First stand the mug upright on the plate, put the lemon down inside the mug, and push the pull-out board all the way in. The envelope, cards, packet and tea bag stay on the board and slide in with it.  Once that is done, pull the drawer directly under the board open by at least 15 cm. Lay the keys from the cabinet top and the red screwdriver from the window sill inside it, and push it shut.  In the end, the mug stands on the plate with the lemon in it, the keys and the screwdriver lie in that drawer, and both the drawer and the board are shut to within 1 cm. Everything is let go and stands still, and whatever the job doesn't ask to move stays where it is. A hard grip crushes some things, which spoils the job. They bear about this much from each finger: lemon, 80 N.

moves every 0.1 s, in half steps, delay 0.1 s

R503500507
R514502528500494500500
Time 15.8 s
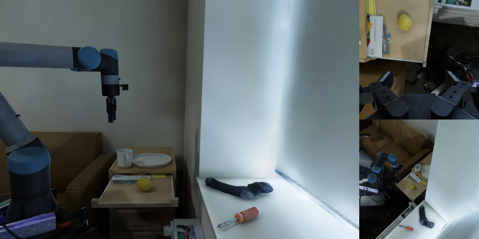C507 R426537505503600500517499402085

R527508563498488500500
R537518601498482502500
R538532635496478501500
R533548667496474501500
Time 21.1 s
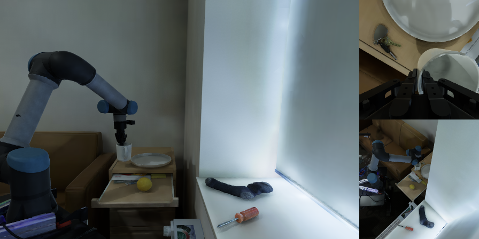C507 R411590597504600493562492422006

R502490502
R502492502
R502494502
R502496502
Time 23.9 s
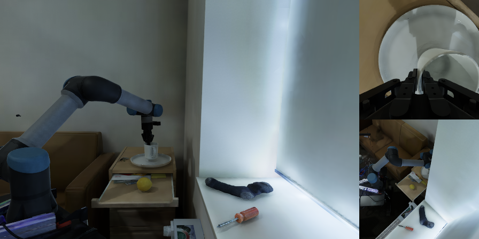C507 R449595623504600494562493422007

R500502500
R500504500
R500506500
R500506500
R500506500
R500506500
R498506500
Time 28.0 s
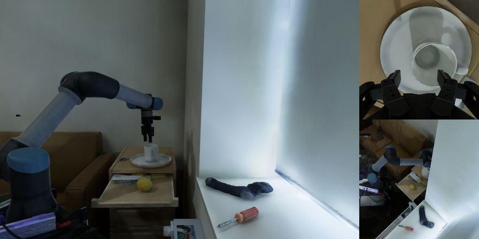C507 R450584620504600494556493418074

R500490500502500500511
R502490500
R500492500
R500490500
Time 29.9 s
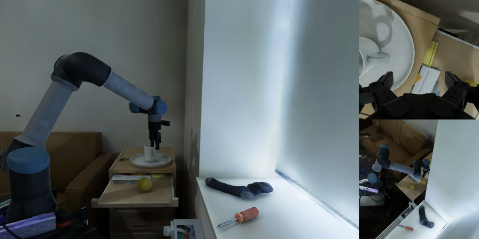C507 R466589572501600497538497408085

R488538314502522500500
R473536330504520501500
R466534351502518500500
R464530379502516500500
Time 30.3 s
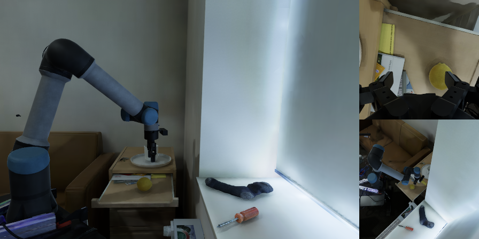C507 R463595540500600499526499403085

R467524410502512500500
R476516444502508500500
R489508476
R499504496
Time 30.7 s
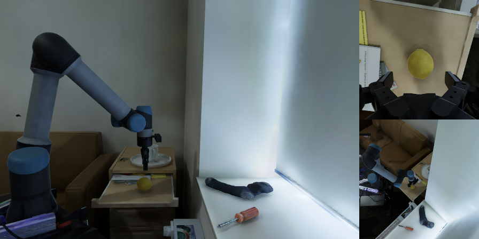C507 R458598528500600500520500402085

hold
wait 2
R500514498
R498526498
R498536498
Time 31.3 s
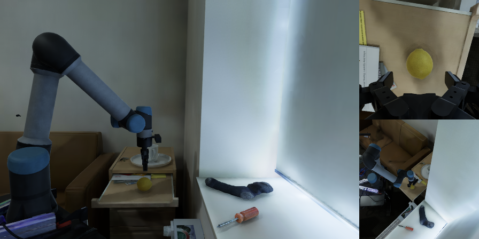C507 R458600528501600500520500402085

R496536497
R496528497
R496528497
R498530498
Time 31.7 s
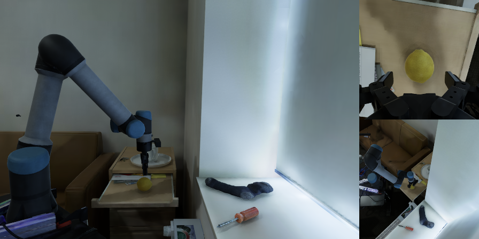C507 R458605528501600500520500402085

R496538497
R496532497
R496534497
R496534497
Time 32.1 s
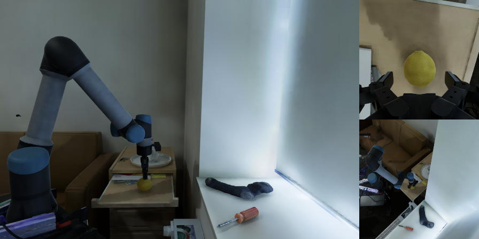C507 R458610528501600500520500402085

R496538497
R496528497
R496516497500500502460
R496506497500500502460
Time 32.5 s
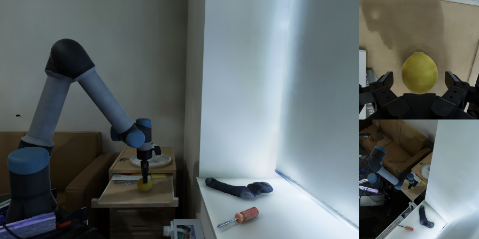C507 R458614528501600500520500402084

R496504497498500502460
R498504498498500502460
R498504500500500502460
R498504500500498500460
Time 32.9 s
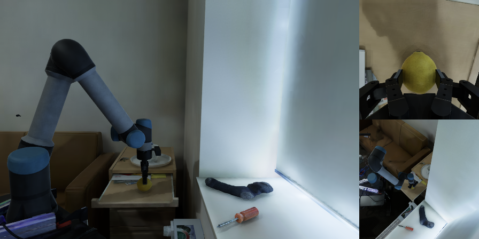C507 R458615528500600500520500402052

R498502500500498500460
R498502498500500500460
hold
hold
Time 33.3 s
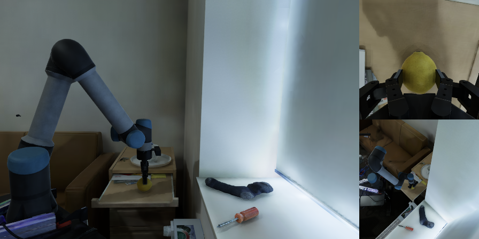C507 R458615528500600500520500402052

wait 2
R498476500
R498450500
R491416519
R486402538
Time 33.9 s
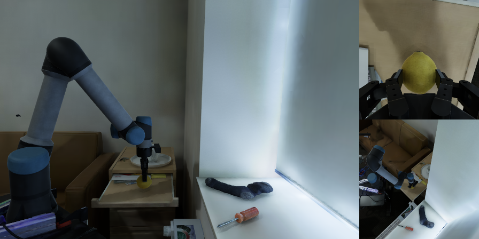C507 R457609528500600500520500402052

R479394559
R476398567
R478414563
R482428554
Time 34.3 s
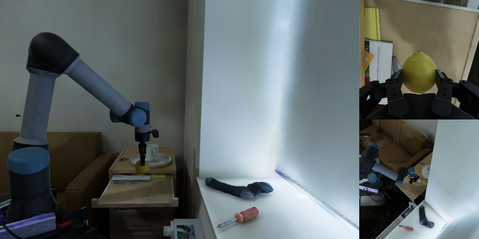C507 R453590539500600500520500402052

R492460529
R496480514
R500496502
R500496502
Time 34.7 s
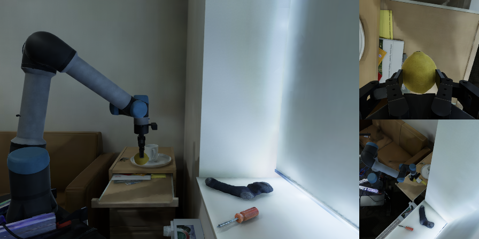C507 R452585542500600500520500402052

R500496502
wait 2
R503496509
R512490528
R524484558
R533478590
R537476615
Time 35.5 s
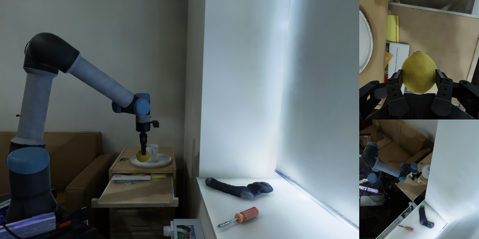C507 R455582551500600500520500402052

R534474637
R528476650
R518478659
R508484659
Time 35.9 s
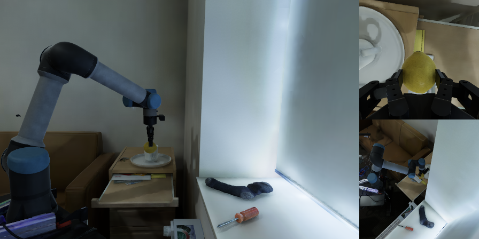C507 R461576577500600501520501402052

R497490655
R486496644
R479500628
R476504606
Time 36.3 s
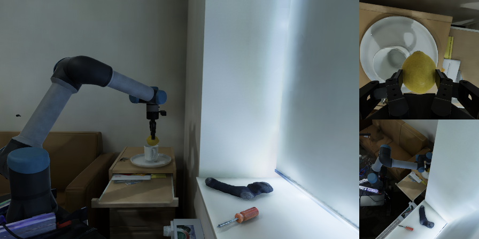C507 R459574604500600501520501402052

R478506580
R485508548
R493508521
R499508504
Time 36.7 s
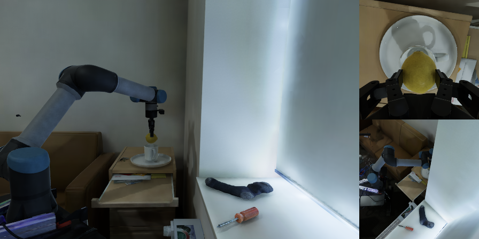C507 R456574615500600501520501402052

R500508500
R500508500
R500506500
hold
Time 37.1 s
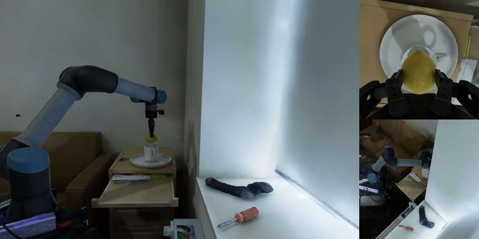C507 R456574615500600500520500402051

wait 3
R502512500
R502524500
R502534500
R500534498
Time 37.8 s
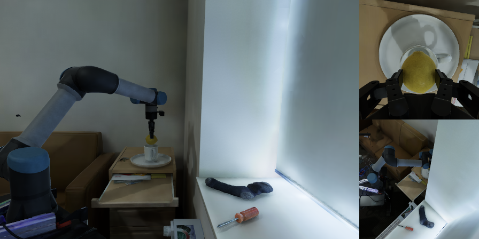C507 R456578615500600500520500402051

R500536498
R500536498
R500526498
R500526498
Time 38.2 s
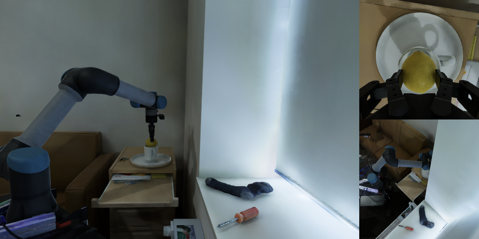C507 R456583616500600500520500402051

R500530498
R500534498
R500530498
R498526498
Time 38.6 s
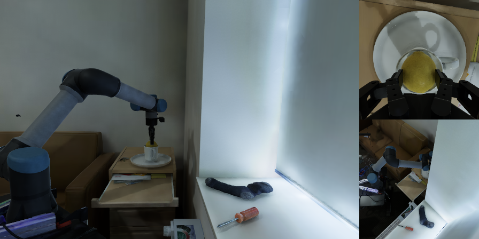C507 R456587616500600500520500402051

R498524498
R499524496
R501520496
R499518496
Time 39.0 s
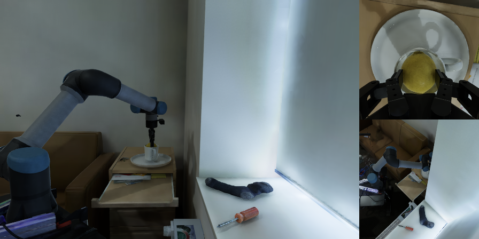C507 R456591616500600500520500402051

R500512498
R500508498
R500504498498500502514
hold
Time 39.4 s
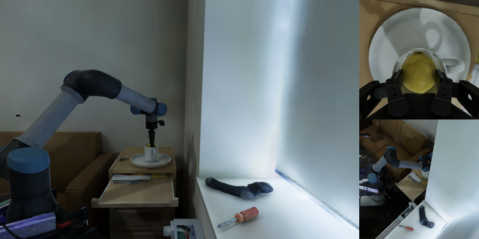C507 R456592616500600500520500402051

hold
R500502498500500500496
R500502498500500500488
R500500498500500500489
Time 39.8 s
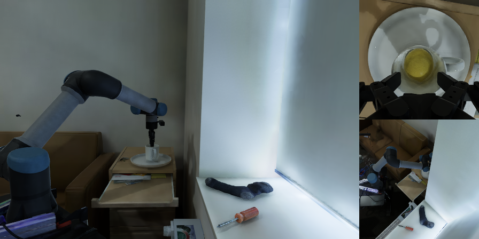C507 R456592615500600500520500402058

hold
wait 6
R500478498
R500456498
R504442488508500501500
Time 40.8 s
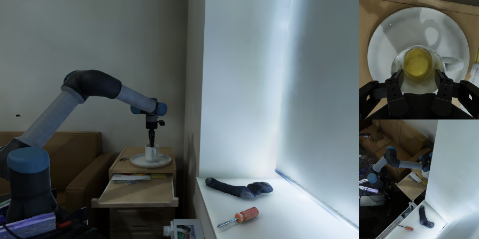C507 R456589615499600499520499402053

R505444481512498502500
R504464484512498502500
R503482496
hold
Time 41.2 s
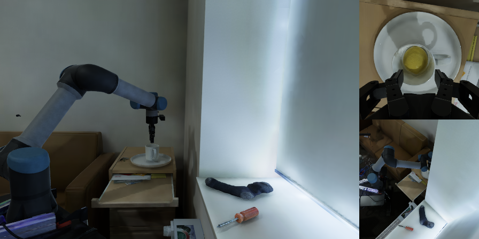C507 R457582612499600505521505402053

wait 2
R505500495
R522508473500500502500
R546518440499500504500
R569528405499500508500
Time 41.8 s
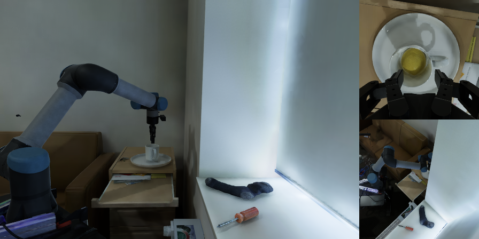C507 R460584608497600505521505402053

R582538373500498510500
R589546344502498512500
R585552315506496513500
R574554293508498513500
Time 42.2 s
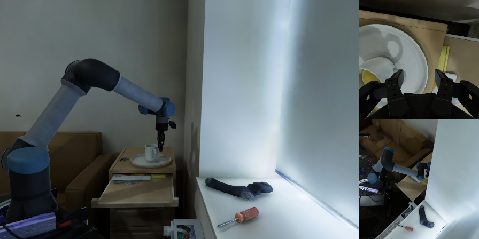C507 R476592581490599506521508403053

R556558276510498514500
R535560267514498514500
R509560265516498513500
R482558271521500511500
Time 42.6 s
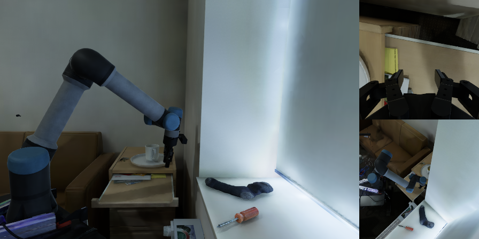C507 R484603539481597513522517404053

R454556283521500507500
R431552303525502506500
R411546327526502502500
R399540355526504500500
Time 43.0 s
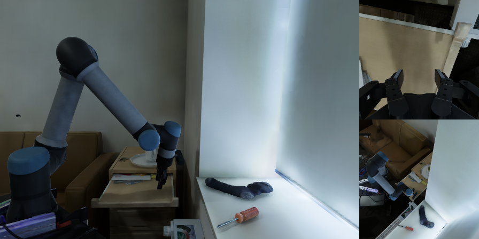C507 R473612502477593528520532407053

R392534383525502496500
R392530411523504493500
R396524436521504493500
R405520459520506491500
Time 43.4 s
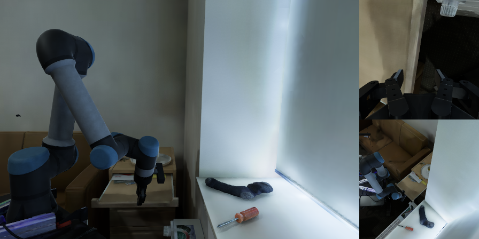C507 R453618484481589542519545413053

R421514476518504491500
R435512488513504492500
R454508495509502493500
R472504500507502497500
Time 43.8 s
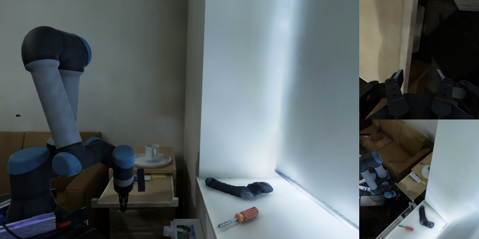C507 R440620480487585550519552417053

R488502500
hold
hold
hold
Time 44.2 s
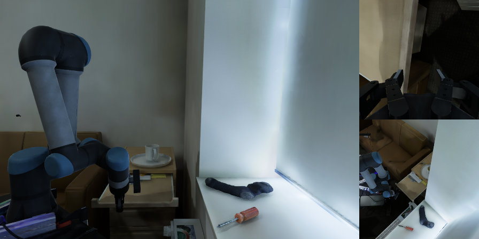C507 R439620480488585552519553417053

hold
R498508510500500500460
R497514518500500500460
R497522522500500500460
R497524520500500500464
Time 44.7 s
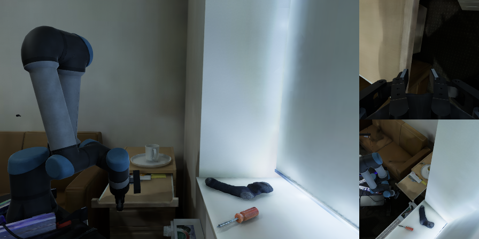C507 R439622482488585552519553417022

R498524516500500500478
R498524516500500500490
R497522518
R497522522
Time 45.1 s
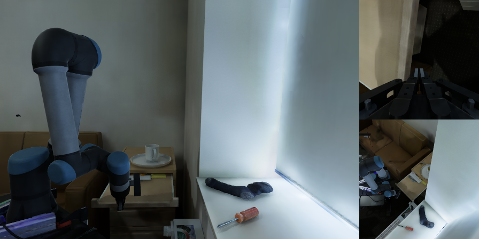C507 R439627485488585551519553417001

R496514528
R495508532
R496502524
R498500524
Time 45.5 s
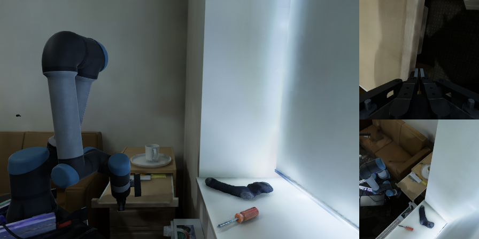C507 R438628490488585551519553417001

R498500526
R498500524
R498500524
R500500528
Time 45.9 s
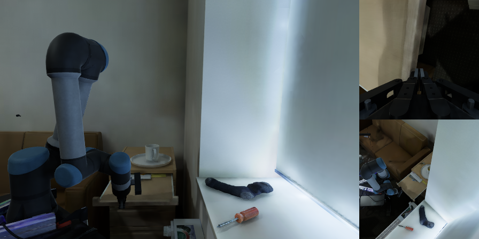C507 R438628493488585551519553417001

R500500526
R500500526
R500500526
R500500524
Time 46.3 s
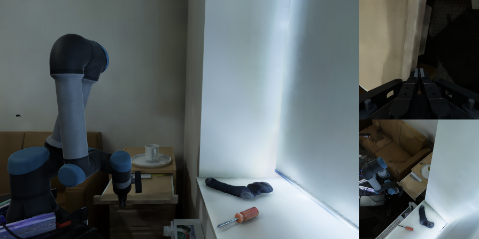C507 R438628498488585551519553417001

R500500524
R500500528
R500500526
R500500524
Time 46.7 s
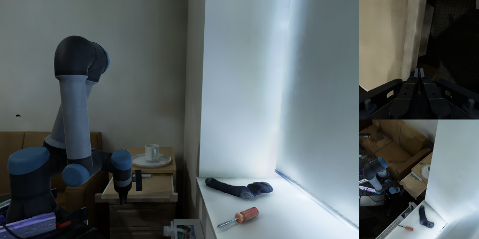C507 R437628502488585551519553417001

R500500526
R500500524
R500502526
R500502528
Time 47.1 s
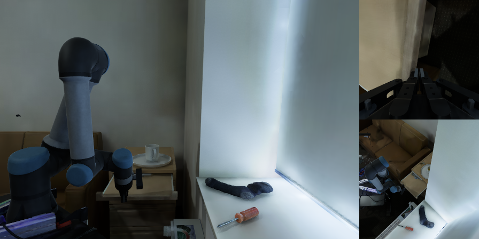C507 R437628506488585551519553417001

R500500526
R500500524
R500500526
R500500524
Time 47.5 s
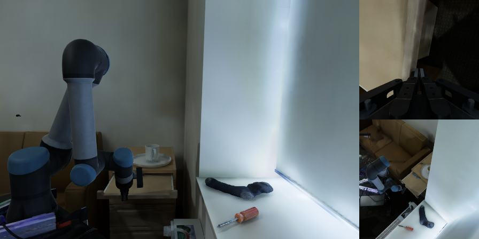C507 R437629510488585551519553417001

R500500526
R500500528
R500500526
R500500524
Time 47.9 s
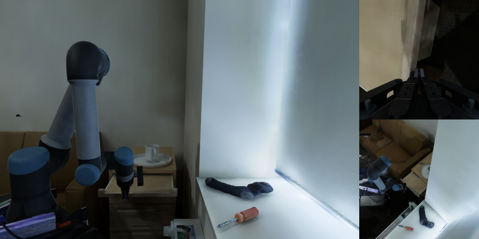C507 R437628515488585551519553417001

R500500528
R500500526
R500500526
R500500528
